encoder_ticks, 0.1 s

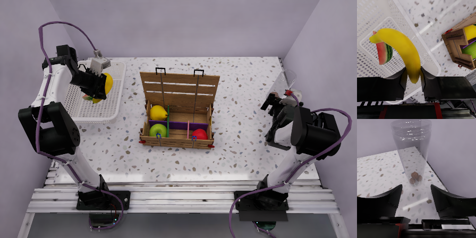R joints -18 109 28 73 1 1, 419 -444 71, 94 -33 -13, -33 -94 -2, 86. L joints 14 109 96 -58 27 44, 411 346 144, 40 -37 -84, -59 -81 7, 35. Camera -118 14 850, 50 0 -87, 0 -100 0
1839,3286,2371,2875,2059,2061,86,2204,3284,3139,1387,2353,2547,35

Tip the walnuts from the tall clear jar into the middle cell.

1839,3286,2371,2875,2059,2061,87,2195,3261,3158,1380,2332,2524,19
